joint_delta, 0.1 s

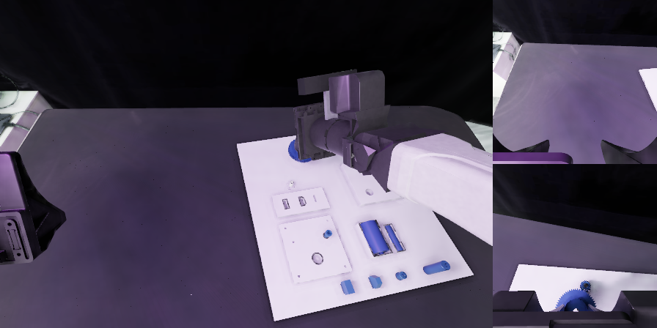R joints 11 116 84 -8 -1 0, 525 -151 72, 75 15 -64, 19 -98 -1, 30. L joints 1 71 71 -42 -1 1, 332 256 214, 74 2 -68, 1 -100 -2, 73. Camera 215 6 491, 55 -5 -84, -8 -100 1

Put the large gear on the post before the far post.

R498505474545504499470 L500500500500500500501
